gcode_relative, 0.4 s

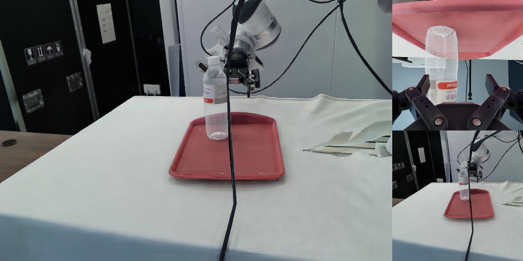R 446 -154 106, -6 90 -43, -100 -8 -2, 89. Camera 244 767 391, 30 -87 -38, -95 -30 -8

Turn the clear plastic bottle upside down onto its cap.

G91 G1 X10.1 Y1.0 Z9.0 A14.9 B1.3 C-2.0 S88.6
